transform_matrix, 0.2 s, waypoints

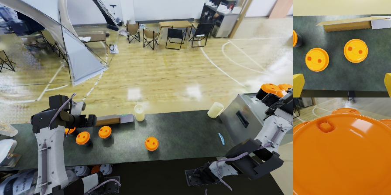R 269 -710 353, 57 -75 -33, -80 -60 0, 73. L 268 358 296, 45 0 -89, 1 -100 0, 94. Camera -61 28 850, 65 -3 -76, -7 -100 -2
right matrix: 0.197 -0.800 0.567 0.269 -0.264 -0.601 -0.755 -0.710 0.944 -0.002 -0.329 0.353; gripper: 0.073
left matrix: 0.892 0.008 0.452 0.268 0.006 -1.000 0.005 0.358 0.452 -0.002 -0.892 0.296; gripper: 0.094

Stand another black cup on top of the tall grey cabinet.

right matrix: 0.210 -0.804 0.556 0.271 -0.298 -0.594 -0.747 -0.729 0.931 -0.009 -0.364 0.322; gripper: 0.071
left matrix: 0.891 0.007 0.453 0.268 0.005 -1.000 0.005 0.358 0.453 -0.002 -0.891 0.296
